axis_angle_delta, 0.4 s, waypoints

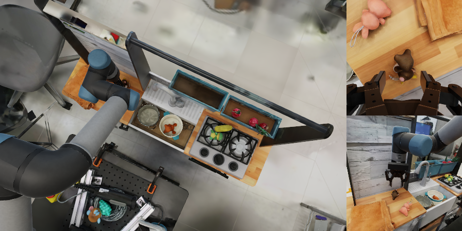R 694 237 213, 0 0 -100, 44 90 0, 51. Camera 532 -157 1312, 13 7 -99, 47 -88 0

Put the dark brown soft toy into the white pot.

position: 0.1 0.0 -7.4; rotation: 0.00 0.02 1.00 1.7; gripper: 6.1
